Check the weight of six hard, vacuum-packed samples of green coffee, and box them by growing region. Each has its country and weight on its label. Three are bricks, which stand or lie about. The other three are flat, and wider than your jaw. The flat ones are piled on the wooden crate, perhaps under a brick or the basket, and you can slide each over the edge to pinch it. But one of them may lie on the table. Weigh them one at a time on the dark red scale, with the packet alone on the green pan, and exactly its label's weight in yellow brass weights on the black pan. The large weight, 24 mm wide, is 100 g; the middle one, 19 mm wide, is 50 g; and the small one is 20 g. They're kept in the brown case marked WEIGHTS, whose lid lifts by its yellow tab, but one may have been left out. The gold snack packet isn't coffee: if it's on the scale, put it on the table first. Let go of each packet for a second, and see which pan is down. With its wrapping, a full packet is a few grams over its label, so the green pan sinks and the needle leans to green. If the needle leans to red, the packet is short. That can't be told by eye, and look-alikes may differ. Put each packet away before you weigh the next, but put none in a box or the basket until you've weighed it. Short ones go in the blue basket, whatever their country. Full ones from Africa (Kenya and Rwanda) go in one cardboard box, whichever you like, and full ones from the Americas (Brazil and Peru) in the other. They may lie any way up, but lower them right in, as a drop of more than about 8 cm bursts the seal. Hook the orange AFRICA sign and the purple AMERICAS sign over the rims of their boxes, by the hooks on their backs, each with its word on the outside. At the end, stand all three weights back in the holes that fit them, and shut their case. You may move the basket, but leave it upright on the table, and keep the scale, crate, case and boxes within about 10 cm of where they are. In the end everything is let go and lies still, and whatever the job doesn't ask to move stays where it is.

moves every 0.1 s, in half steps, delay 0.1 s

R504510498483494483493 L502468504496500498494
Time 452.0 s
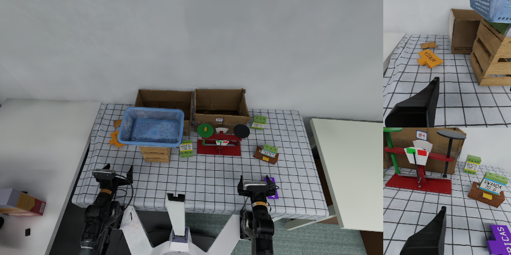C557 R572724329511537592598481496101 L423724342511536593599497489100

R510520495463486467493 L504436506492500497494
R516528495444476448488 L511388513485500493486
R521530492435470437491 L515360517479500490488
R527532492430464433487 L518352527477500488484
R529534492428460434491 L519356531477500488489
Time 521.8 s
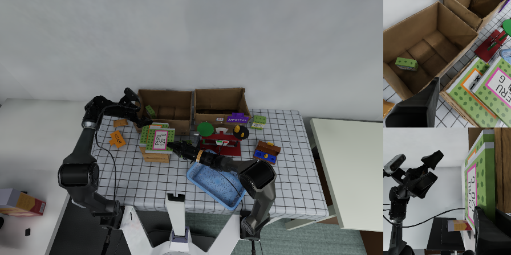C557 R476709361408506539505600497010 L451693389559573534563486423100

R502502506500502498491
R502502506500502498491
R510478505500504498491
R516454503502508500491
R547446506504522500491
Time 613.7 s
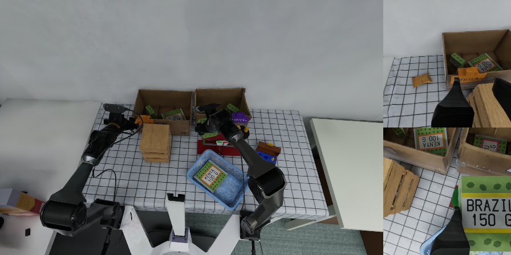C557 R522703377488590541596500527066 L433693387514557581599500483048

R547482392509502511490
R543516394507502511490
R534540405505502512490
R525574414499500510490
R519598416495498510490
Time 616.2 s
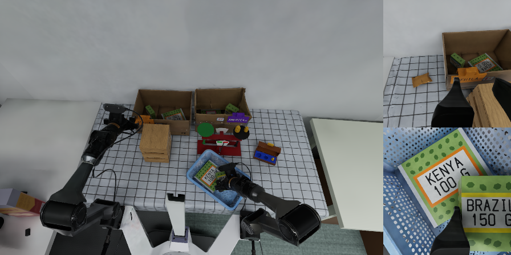C557 R544751333487592538595501531066 L433693387514557581599500483048

R498498502502500502524
R498500500500498500519
R502500498
hold
hold
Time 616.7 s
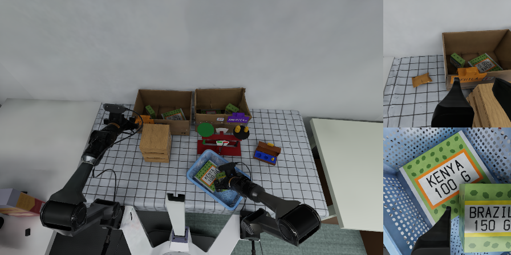C557 R544750333486591539595501532088 L433693387514557581599500483048

R502502496
hold
hold
R494472500500504504500
R484444505501506508500
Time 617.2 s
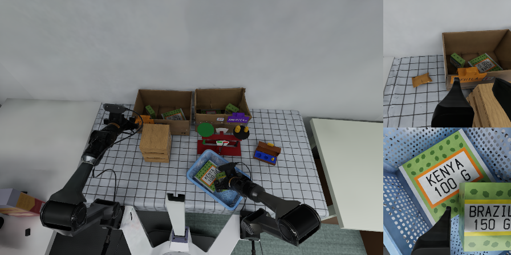C557 R544750333487591538595501531088 L433693387514557581599500483048

R473418510499508514500
R467410513497508516500
R484410529503510514489
R504416544507510507489
R538416571516514499479
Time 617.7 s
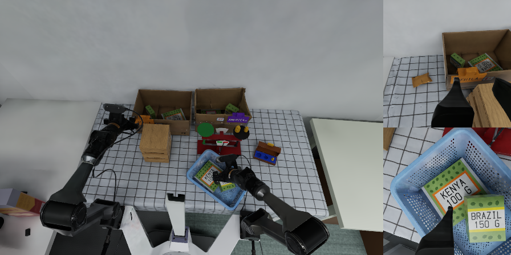C557 R540732339481589541597510523078 L433693387514557581599500483048

R562414589522518494484
R575412602525520492476
R579412606525520490483
R583414602525518490477
R584414597525518490484
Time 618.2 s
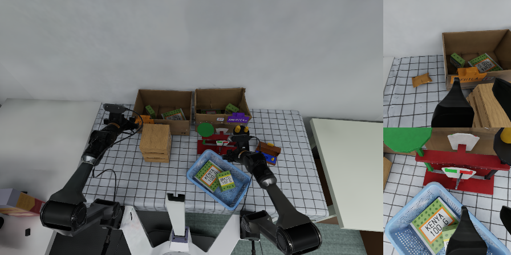C557 R554714359492581558599503510039 L433693387514557581599500483048

R576426592523516492491
R564436589522514496500
R546456574518510499500
R533468561514506499500
R517484539510504499500
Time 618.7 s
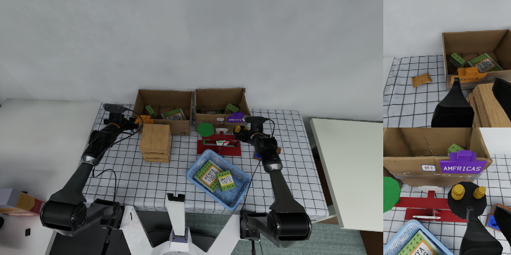C557 R566702375500573568600500500030 L433693387514557581599500483048

R508492521506502500500
R503494512
R503496510
R503496508
R503496508
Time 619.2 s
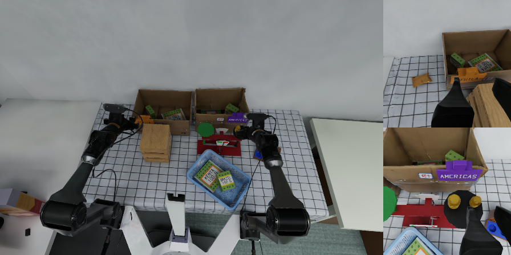C557 R567701377501573569600500499030 L433693387514557581599500483048

R502496506
R500498506
hold
hold
hold
